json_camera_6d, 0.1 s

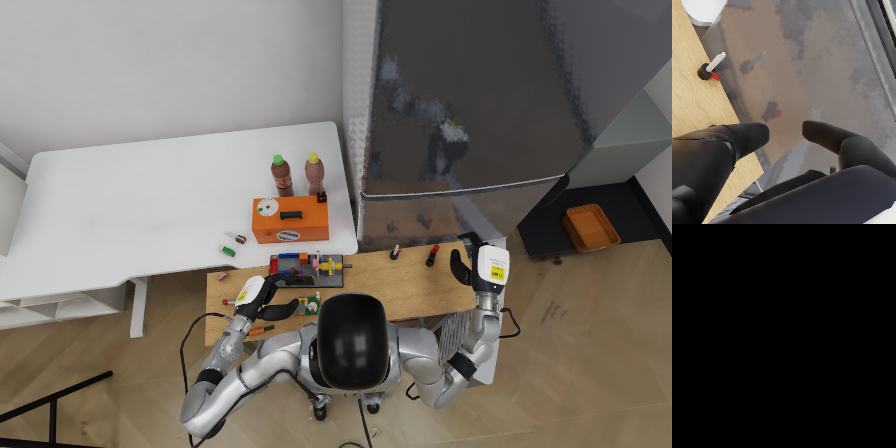R 332 58 982, -40 -43 81, 32 -89 -31, 29, tips -19 101 187, -19 143 196, -18 101 111, -38 101 107, -57 105 101. L -120 193 1020, 90 -2 43, -20 -90 38, 40, tips 10 94 192, 12 150 197, 12 102 112, 31 108 109, 50 113 101. Camera 1120, -1 -46 -89
{"right": {"position": [0.332, 0.058, 0.982], "rotation": [-0.855, -0.135, -0.500, 0.324, -0.893, -0.312], "gripper": 0.029, "thumb": [-0.019, 0.101, 0.187], "index": [-0.019, 0.143, 0.196], "middle": [-0.018, 0.101, 0.111], "ring": [-0.038, 0.101, 0.107], "little": [-0.057, 0.105, 0.101]}, "left": {"position": [-0.120, 0.193, 1.020], "rotation": [-0.380, 0.427, 0.821, -0.204, -0.904, 0.376], "gripper": 0.040, "thumb": [0.010, 0.094, 0.192], "index": [0.012, 0.150, 0.197], "middle": [0.012, 0.102, 0.112], "ring": [0.031, 0.108, 0.109], "little": [0.050, 0.113, 0.101]}}

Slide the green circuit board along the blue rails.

{"right": {"position": [0.332, 0.058, 0.982], "rotation": [-0.855, -0.136, -0.501, 0.325, -0.893, -0.311], "gripper": 0.035, "thumb": [-0.019, 0.102, 0.187], "index": [-0.019, 0.143, 0.196], "middle": [-0.018, 0.101, 0.111], "ring": [-0.038, 0.101, 0.107], "little": [-0.057, 0.105, 0.101]}, "left": {"position": [-0.122, 0.216, 1.029], "rotation": [-0.538, 0.407, 0.739, -0.174, -0.911, 0.375], "gripper": 0.048, "thumb": [0.010, 0.095, 0.192], "index": [0.012, 0.150, 0.197], "middle": [0.012, 0.102, 0.112], "ring": [0.031, 0.108, 0.109], "little": [0.050, 0.113, 0.101]}}
